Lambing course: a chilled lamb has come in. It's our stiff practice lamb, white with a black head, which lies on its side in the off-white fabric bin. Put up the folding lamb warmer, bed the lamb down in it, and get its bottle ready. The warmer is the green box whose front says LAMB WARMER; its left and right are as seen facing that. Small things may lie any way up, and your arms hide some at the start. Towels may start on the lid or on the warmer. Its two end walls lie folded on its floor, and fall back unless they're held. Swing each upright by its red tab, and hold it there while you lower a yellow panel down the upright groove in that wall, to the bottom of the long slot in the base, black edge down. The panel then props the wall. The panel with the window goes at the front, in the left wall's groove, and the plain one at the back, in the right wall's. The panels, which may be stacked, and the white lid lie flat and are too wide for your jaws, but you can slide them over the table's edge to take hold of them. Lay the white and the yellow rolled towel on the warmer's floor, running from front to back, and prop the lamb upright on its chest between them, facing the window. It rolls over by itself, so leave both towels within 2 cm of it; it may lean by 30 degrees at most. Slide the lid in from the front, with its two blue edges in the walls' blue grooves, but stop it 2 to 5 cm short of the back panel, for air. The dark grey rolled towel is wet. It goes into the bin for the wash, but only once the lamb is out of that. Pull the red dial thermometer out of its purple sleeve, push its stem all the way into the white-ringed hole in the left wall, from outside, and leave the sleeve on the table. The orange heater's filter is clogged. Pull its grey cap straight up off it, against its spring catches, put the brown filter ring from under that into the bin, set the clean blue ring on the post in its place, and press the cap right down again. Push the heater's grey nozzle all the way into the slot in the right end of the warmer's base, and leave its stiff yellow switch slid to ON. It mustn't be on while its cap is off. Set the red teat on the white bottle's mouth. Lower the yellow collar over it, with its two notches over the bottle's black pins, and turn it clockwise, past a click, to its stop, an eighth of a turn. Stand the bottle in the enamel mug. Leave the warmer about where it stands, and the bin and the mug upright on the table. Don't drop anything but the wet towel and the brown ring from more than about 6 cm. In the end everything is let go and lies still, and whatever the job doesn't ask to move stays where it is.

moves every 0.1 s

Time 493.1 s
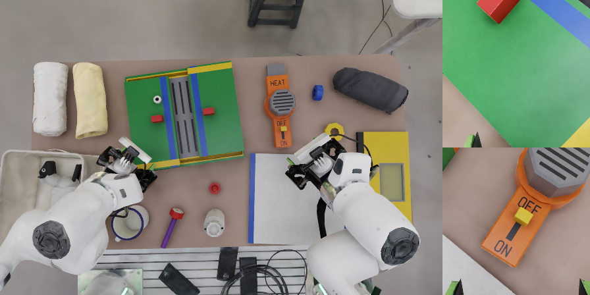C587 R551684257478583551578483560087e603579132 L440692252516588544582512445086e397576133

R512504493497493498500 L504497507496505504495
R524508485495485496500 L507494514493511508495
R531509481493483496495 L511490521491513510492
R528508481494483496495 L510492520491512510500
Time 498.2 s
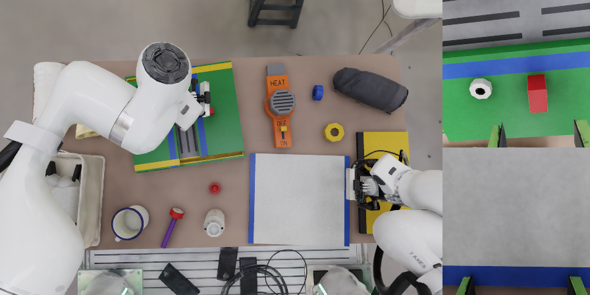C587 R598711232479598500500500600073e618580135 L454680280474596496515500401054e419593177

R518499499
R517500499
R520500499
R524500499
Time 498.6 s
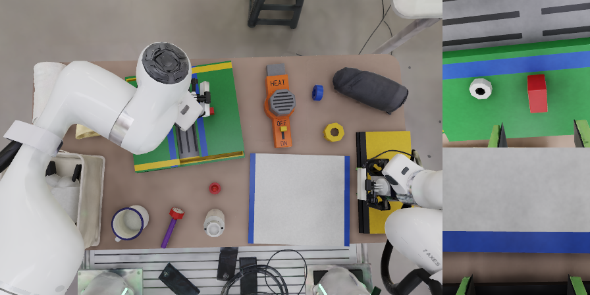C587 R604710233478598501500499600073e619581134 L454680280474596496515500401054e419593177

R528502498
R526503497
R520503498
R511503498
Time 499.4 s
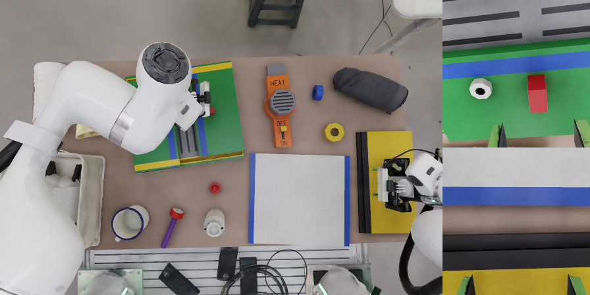C587 R612699233478598501500499600073e621582127 L454680280474596496515500401054e419593177

R501487497
R501509499
R499503501
R500497500
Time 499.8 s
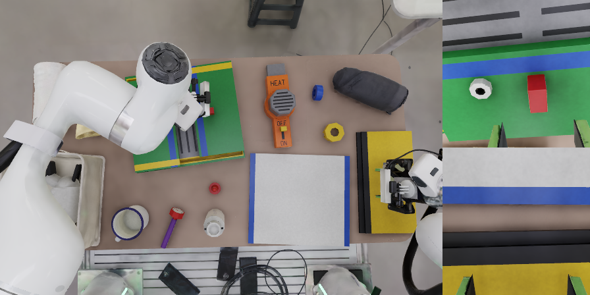C587 R612699232479598500500500600072e622582125 L454680280474596496515500401054e419593177

hold
hold
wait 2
R489510500
R477519501
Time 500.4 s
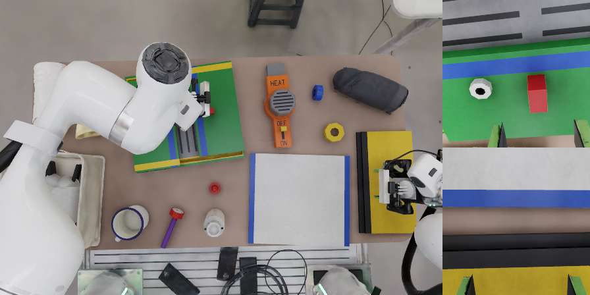C587 R609701232479598500500500600072e622582126 L454680280474596496515500401054e419593177

R475522502
R485520503
R492519501
R495517501
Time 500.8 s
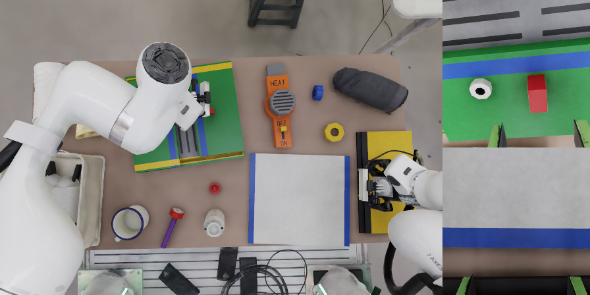C587 R603709232479598500500500600072e619581132 L454680280474596496515500401054e419593177

R498513502
R505504502
R509501500
R510500500
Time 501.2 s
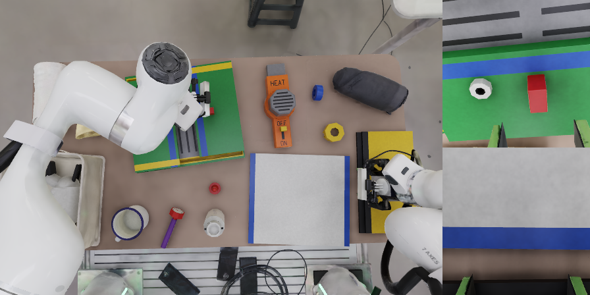C587 R605711232479598500500500600072e619580134 L454680280474596496515500401054e419593177

R511501500
R512501500
R513501500
R512501500
